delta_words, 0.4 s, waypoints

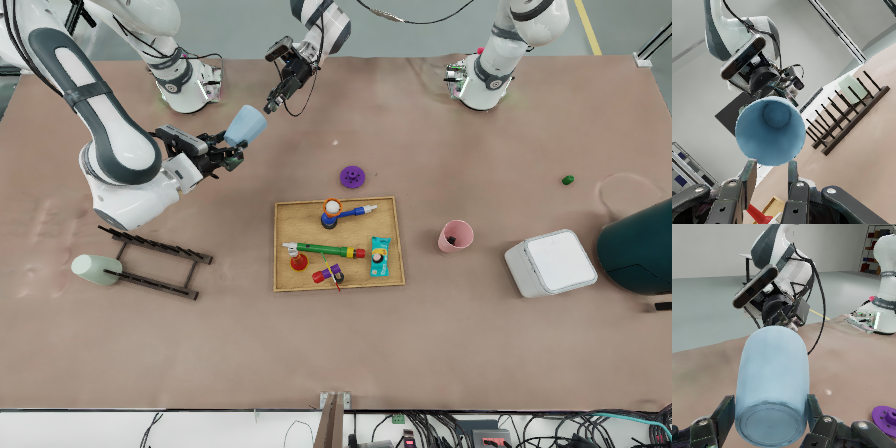R -278 699 491, 49 38 78, 86 -8 -50, 60. L -197 724 613, -47 0 -88, -65 68 34, 27. Camera 933, -2 94 34, 100 2 0

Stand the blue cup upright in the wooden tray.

R right 31 up 3 near 1 cw 1 tipright 7 close 41 L left 2 down 1 away 1 tipaway 0 close 1
